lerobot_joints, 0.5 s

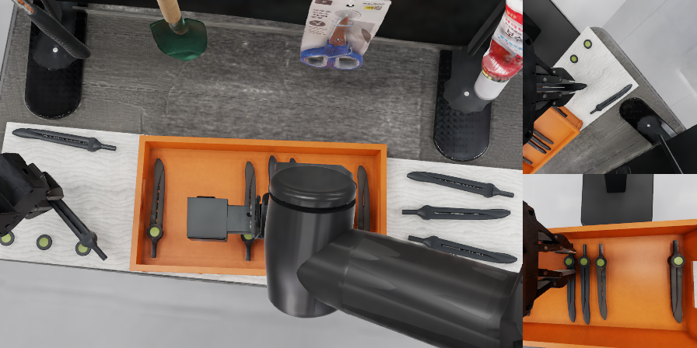R joints -65 -12 106 -77 -30 58 32, 410 -55 29, 0 -1 -100, 100 3 0, 30. L joints -35 58 -63 -96 146 4 56, 429 260 92, 19 -16 -97, 72 -65 25, 13. Camera 298 -21 950, 21 2 -98, 9 -100 0
{"right_j1.pos": -64.8, "right_j2.pos": -12.4, "right_j3.pos": 105.7, "right_j4.pos": -76.7, "right_j5.pos": -29.9, "right_j6.pos": 57.9, "right_j7.pos": 32.5, "right_grip.pos": 28, "left_j1.pos": -34.6, "left_j2.pos": 57.5, "left_j3.pos": -62.9, "left_j4.pos": -95.7, "left_j5.pos": 145.8, "left_j6.pos": 3.9, "left_j7.pos": 55.8, "left_grip.pos": 12}

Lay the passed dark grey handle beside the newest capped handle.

{"right_j1.pos": -65.0, "right_j2.pos": -16.1, "right_j3.pos": 101.4, "right_j4.pos": -84.1, "right_j5.pos": -28.3, "right_j6.pos": 62.7, "right_j7.pos": 33.1, "right_grip.pos": 29, "left_j1.pos": -35.6, "left_j2.pos": 48.9, "left_j3.pos": -64.5, "left_j4.pos": -97.9, "left_j5.pos": 142.5, "left_j6.pos": -4.2, "left_j7.pos": 61.1, "left_grip.pos": 0}
